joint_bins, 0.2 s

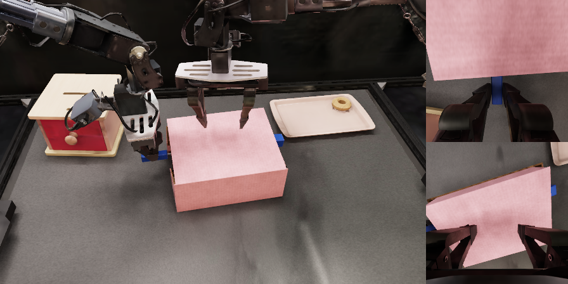R joints -20 32 -23 1 84 81, 166 -1 124, -4 -5 -100, -19 -98 6, 59. L joints 26 10 22 1 58 -159, 164 134 58, 0 0 -100, -100 -9 0, 14. Camera -314 55 530, 73 -6 -69, -8 -100 0

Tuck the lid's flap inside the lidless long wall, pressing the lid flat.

125 131 118 131 138 154 244 128 128 128 128 128 128 0
